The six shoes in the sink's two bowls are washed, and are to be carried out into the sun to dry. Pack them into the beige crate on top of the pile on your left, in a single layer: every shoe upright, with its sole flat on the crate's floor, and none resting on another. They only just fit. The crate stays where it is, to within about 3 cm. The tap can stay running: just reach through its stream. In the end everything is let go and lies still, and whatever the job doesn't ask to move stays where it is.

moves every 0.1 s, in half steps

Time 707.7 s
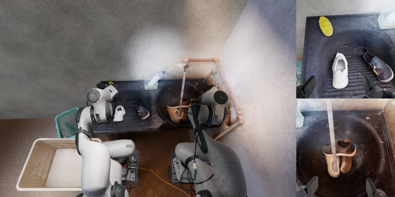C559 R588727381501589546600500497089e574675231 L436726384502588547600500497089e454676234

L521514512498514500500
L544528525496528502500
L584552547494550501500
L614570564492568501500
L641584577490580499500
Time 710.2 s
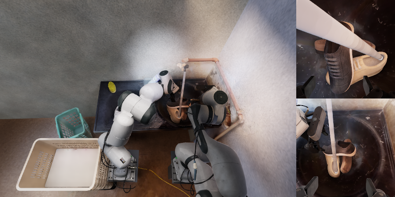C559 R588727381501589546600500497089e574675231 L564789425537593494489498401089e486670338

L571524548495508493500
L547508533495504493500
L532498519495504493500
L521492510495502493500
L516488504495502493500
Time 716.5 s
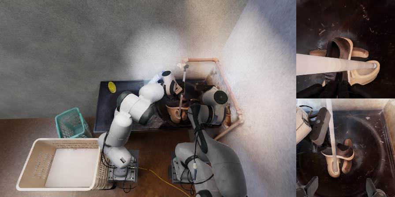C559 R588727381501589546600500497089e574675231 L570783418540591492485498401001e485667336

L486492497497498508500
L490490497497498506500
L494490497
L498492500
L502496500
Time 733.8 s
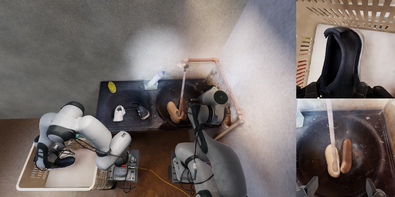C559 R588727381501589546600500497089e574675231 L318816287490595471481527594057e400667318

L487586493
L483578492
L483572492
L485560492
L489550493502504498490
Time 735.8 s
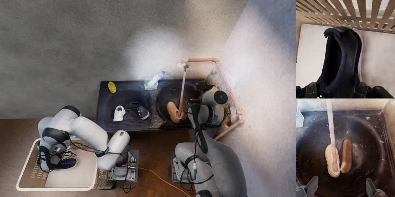C559 R588727381501589546600500497089e574675231 L314832287491596472483526595057e388679319

hold
hold
hold
hold
L498500500498500500532
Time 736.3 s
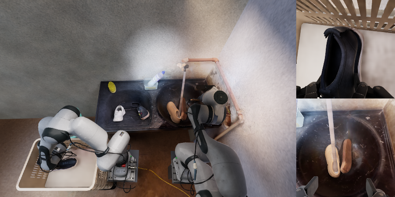C559 R588727381501589546600500497089e574675231 L314832287491596472483526595057e388679319

L498500500498500500532
L498500498498500500531
L498500496498500500524
L499500494498498500515
L500500496500498500506
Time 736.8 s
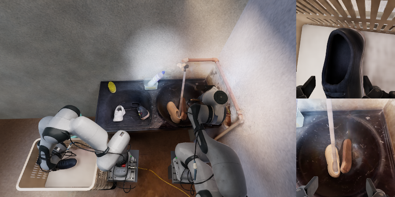C559 R588727381501589546600500497089e574675231 L313831287490595472483526595089e389678319

L504474502
L505446507
L513398511
L523358514
L539326514
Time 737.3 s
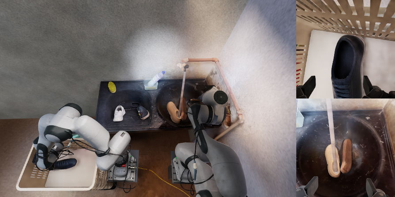C559 R588727381501589546600500497089e574675231 L312818287489595471482527595089e396671318

L551308511
L568302507
L578302502
L587306511502500498500
L592308522504502498500
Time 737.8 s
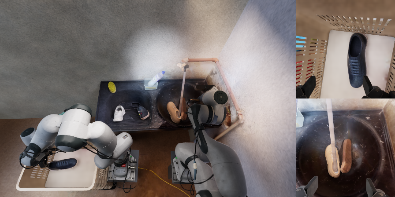C559 R588727381501589546600500497089e574675231 L320783288491595470485528595089e422653303

L596338566506508501500
L596368603508514503500
L598416639508520505500
L596454657503524506500
L596482659501526506500
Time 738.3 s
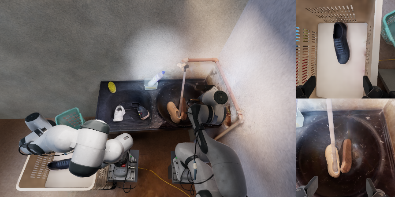C559 R588727381501589546600500497089e574675231 L338764312488597479497520598089e444649282

L596496655500528504500
L599500647500528504500
L602500643502526502500
L608500642504526500500
L614502641506526501500
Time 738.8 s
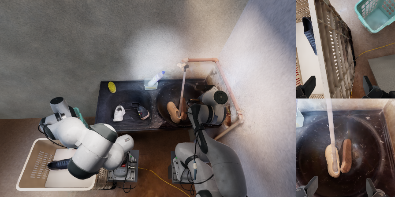C559 R588727381501589546600500497089e574675231 L358766342485598484519518596089e447649279

L620504635506528499500
L625504634506528499500
L631506630508530499500
L633508629508530499500
L638510625508530499500
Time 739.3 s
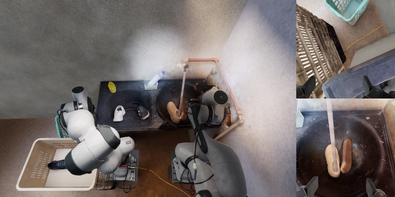C559 R588727381501589546600500497089e574675231 L381768365486599490539515591089e447649280

L642512620506530499500
L645514616504530496500
L647518612504530496500
L652522607502528496500
L654524605500528496500
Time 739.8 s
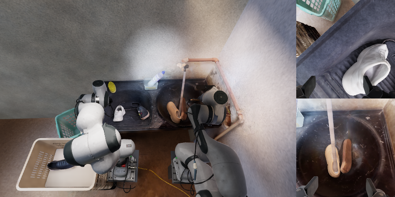C559 R588727381501589546600500497089e574675231 L415770386489599497562509578089e446648285

L658524601500528496500
L662524602498528496500
L667524596498528498500
L671526590498526498500
L676526583496526498500
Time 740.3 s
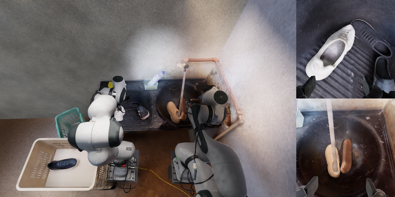C559 R588727381501589546600500497089e574675231 L448773398492600499578507563089e448647295

L681528575496524498500
L684528568496524498500
L689530562496524498500
L694530553496522496500
L696532545494522495500
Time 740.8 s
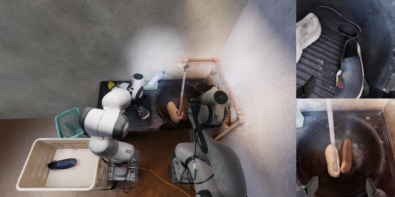C559 R588727381501589546600500497089e574675231 L482777404494600499589506546089e454648308

L698532533494520497500
L700534525494520497500
L702534513492518497500
L701534505492518499500
L697538497492518501500
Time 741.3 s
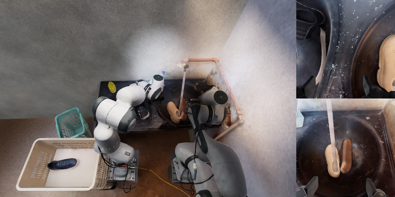C559 R588727381501589546600500497089e574675231 L519781403497600498595504530089e463653321

L696542493492516501500
L687564504494514503500
L679584517493510505500
L659608539495506506500
L643624555495502506500
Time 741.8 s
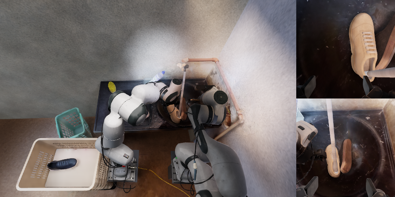C559 R588727381501589546600500497089e574675231 L549788399498600495598503520089e474661333

L618624565497498506500
L598616567499496506500
L572594562501494506500
L557574554501494506500
L536546544501494506500
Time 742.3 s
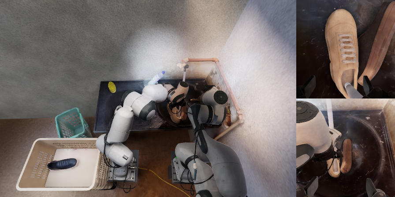C559 R588727381501589546600500497089e574675231 L567806405498600493598503518089e487677346

L518528536503494506500
L507516529503494506500
L501512524503494506500
L498512520503494506500
L498514520503494508500
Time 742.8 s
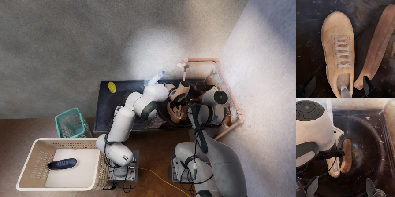C559 R588727381501589546600500497089e574675231 L568807407497600493598504519089e489680348

L498516516501496506500
L503514512
L503510506
L502504502
hold
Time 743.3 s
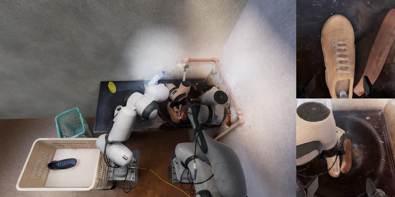C559 R588727381501589546600500497089e574675231 L568810409495600494598506521089e490683349

L498494498
L498494498
L498494498
L496496498
L496496496
L496496496
L496496496
L496496498
L498512496
L499530494
L499546494
L501562494
L500572498
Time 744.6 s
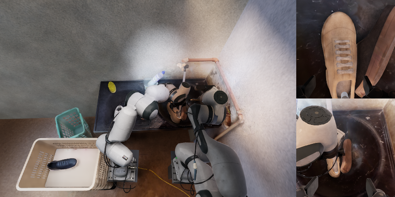C559 R588727381501589546600500497089e574675231 L568812408494600493598508520089e491684350

L502576500
L500574502
L498568502503498494500
L498558502505498494500
L498548502505498494500
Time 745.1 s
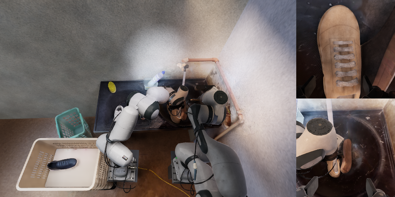C559 R588727381501589546600500497089e574675231 L566823407494600492598508520089e493689352

L500534502
L504524504
L506518505
L508514505
L508514505
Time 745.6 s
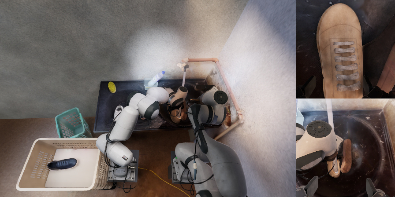C559 R588727381501589546600500497089e574675231 L566825407494600493598507520089e493690352

L506514505
L504514502
L502512500
L502508500
hold
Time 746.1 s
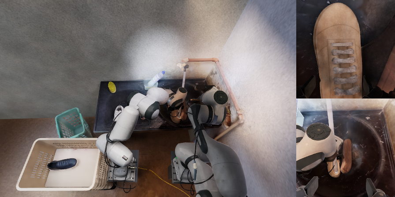C559 R588727381501589546600500497089e574675231 L566827407496600494598505521089e493690353

hold
hold
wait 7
L502496502500500500460
L502496502500500500460
L504496502500500500460
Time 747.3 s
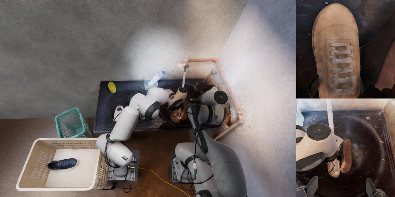C559 R588727381501589546600500497089e574675231 L567827408497600495598504521071e493690353

L500498500498500502460
L494502499498500502460
L492506497498500502460
L492506497498500502460
L492506497498500502460
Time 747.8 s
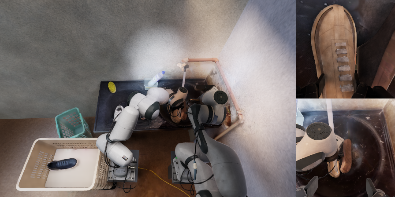C559 R588727381501589546600500497089e574675231 L568826408497600495598504521057e493690352

L490488497
L490468499
L484438498
L480406498
L474376497
L469358491
L466368482
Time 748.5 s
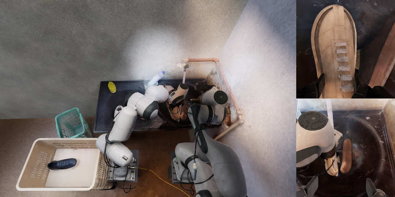C559 R588727381501589546600500497089e574675231 L565814411495600497597506522057e490684350

L465384472494502497490
L473420469494504497490
L483450470492504497490
L491470471492504495490
L497478474492504495490
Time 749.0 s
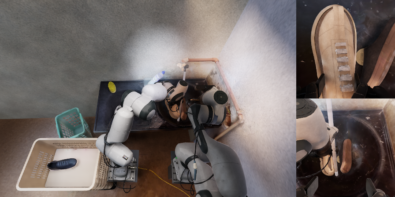C559 R588727381501589546600500497089e574675231 L561805410493600497597507523057e487677346

L500478478492504495490
L502474480495504493490
L501474486496504496490
L497478490
L497486494
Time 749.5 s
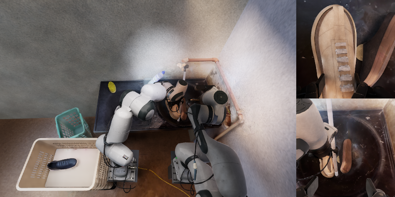C559 R588727381501589546600500497089e574675231 L561802408496600495598505521057e485675345

L496496496
hold
L502506500
L504506502
L504504504
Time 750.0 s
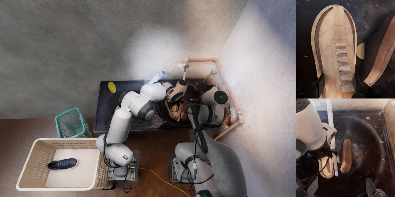C559 R588727381501589546600500497089e574675231 L561801407495600494598506521057e485674344

L506504505
L506504505
L506504505
L506504505
L506504505
L494478503
L482452502
L456404497
L433360491
L407324482
L390308474502500498490
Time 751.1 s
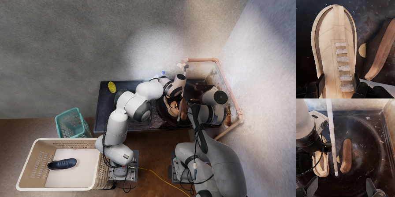C559 R588727381501589546600500497089e574675231 L555785408496600493598505521057e478666338

L368314472504498498490
L354330475504494498490
L333362486502488498490
L319390501502484498490
L306418512500480498490
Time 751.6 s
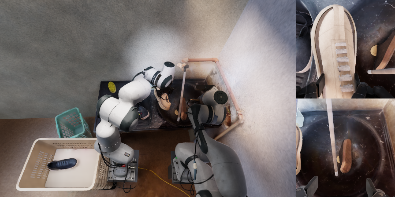C559 R588727381501589546600500497089e574675231 L529756409498600494596503527057e464653321

L301434517500478496490
L300444511501476494490
L302448505503474494490
L306448494503474494490
L307448484505474494490
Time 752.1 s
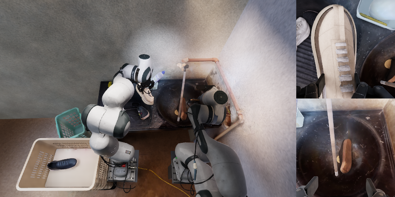C559 R588727381501589546600500497089e574675231 L496747414501600493591502541057e455649310

L310448472505472492490
L311450466505472492490
L312452454505470492490
L315456446505470492490
L318458437507470493490
